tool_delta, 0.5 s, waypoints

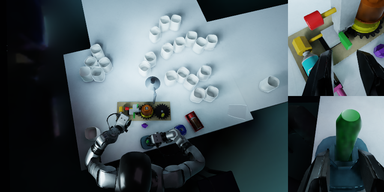R 20 1115 95, -84 50 -20, -24 -1 97, 34. L -100 1054 221, 41 64 65, 84 0 -54, 30. Camera 1150, 0 94 33, 100 0 0

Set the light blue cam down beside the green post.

R581501457501500501466 L500500500500500500499
